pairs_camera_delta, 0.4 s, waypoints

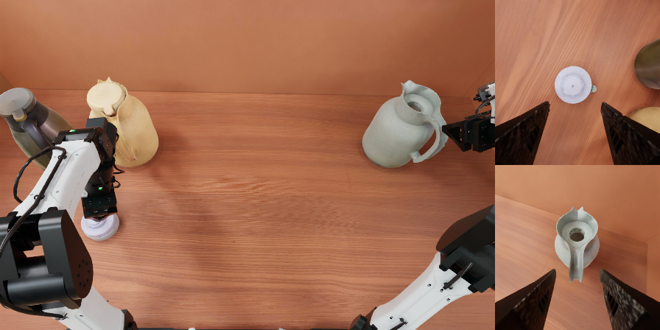R 484 -92 726, -29 -26 92, 93 -31 20, 65. L -367 96 770, -38 56 74, -38 -82 43, 69. Camera 840, 2 -50 -87

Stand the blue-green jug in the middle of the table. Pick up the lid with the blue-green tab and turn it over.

R: position x=-11 y=-2 z=+48 rotation rx=-0.1 ry=-0.1 rz=-0.3 grip=-1 | L: position x=-17 y=+31 z=+30 rotation rx=-0.4 ry=+0.6 rz=+0.0 grip=+1
